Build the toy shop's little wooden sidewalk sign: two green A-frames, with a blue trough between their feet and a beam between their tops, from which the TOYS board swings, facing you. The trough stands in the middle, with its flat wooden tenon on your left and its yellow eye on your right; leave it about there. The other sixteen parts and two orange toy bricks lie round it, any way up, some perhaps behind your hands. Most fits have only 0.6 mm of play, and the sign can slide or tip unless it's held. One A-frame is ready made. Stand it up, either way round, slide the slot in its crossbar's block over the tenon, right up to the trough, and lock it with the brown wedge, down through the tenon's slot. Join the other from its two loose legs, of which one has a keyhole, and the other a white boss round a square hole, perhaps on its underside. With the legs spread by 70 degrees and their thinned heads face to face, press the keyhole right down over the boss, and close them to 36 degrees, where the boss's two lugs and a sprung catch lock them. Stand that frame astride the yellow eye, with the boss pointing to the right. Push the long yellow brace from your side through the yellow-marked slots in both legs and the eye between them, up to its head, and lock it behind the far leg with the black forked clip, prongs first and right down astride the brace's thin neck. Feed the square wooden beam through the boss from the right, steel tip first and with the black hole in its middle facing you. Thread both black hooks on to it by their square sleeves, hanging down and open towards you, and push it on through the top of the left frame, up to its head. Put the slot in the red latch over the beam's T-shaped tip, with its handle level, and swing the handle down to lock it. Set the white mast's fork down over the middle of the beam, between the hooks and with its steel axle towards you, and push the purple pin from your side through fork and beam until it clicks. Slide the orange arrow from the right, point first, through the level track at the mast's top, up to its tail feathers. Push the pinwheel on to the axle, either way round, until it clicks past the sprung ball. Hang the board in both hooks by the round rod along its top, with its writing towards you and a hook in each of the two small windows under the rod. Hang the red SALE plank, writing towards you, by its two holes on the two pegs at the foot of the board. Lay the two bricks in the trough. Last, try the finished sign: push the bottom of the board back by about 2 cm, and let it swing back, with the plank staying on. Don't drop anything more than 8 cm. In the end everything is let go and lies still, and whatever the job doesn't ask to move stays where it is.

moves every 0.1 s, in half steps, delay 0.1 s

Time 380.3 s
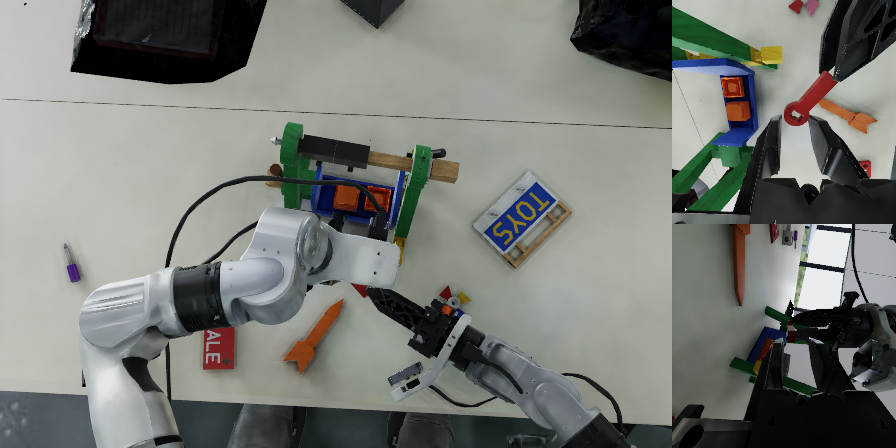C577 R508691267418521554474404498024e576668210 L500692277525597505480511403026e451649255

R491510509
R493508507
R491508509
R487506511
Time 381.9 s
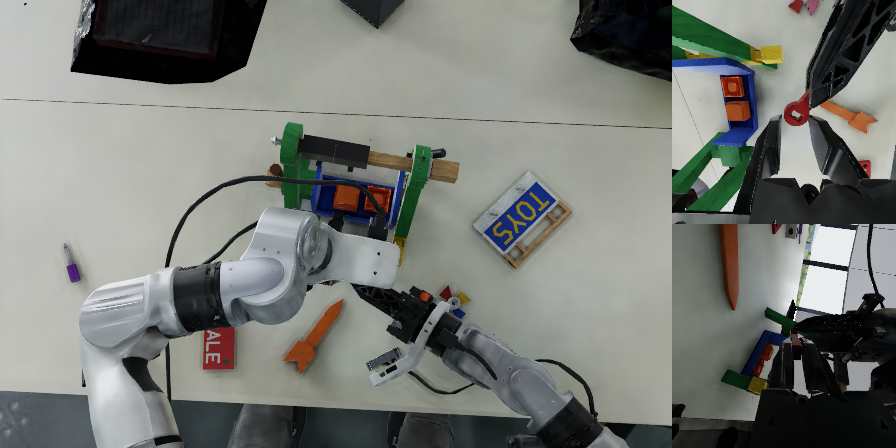C577 R503693271419522555472404498008e572672214 L500692277525597505480511403026e451649255

R500500500500500500493
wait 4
L500500500498500500514
L500500500498500500513
L500500500500500500511
hold
hold
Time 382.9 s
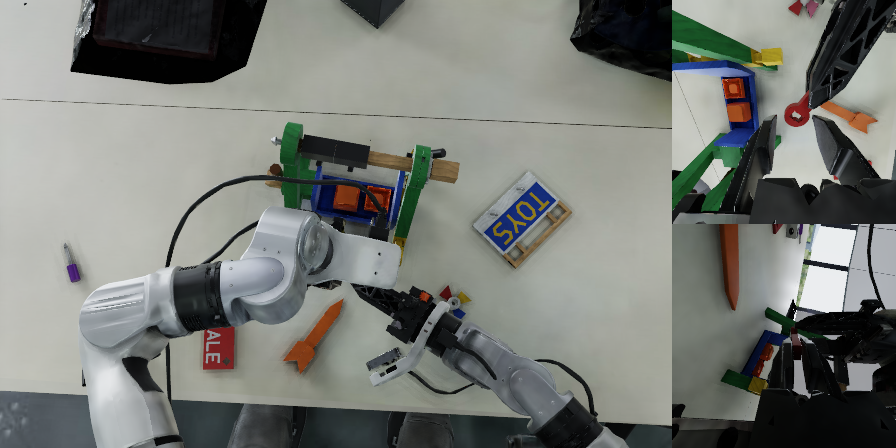C577 R503693271419523555472404498008e572672214 L501692277526597505479511403037e451649255

hold
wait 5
L492476499
L486450497
L483442491492504495505
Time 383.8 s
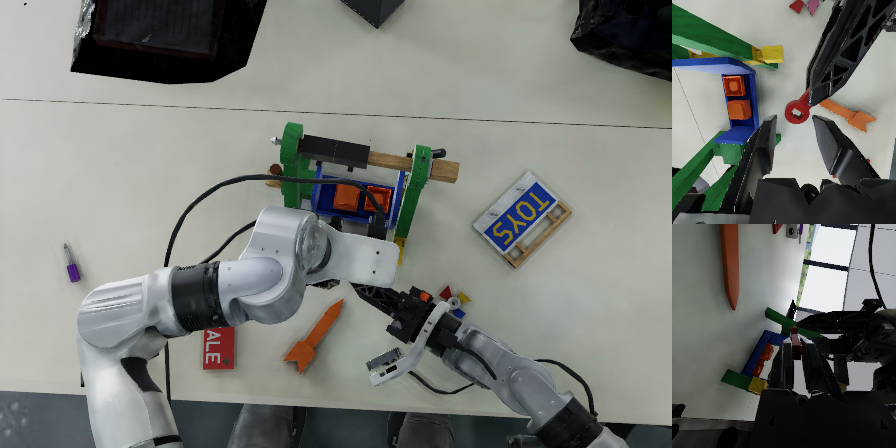C577 R503693271419522555472404498008e572672214 L500690277525597506480511403037e450648255

L487452485483506489505
L490470477470514477500
L492476475461518465500
L492476477462522453500
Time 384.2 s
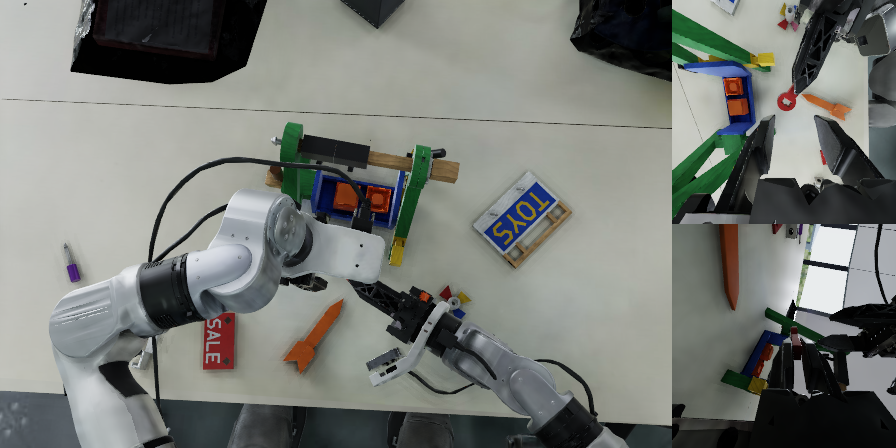C577 R503693271419522555472404498008e572672214 L497683274533594493476501403040e446644253

L494468480469522444500e460512473
L495462488480520437500e459512469
L495460492486516433500
L500466496494510430500
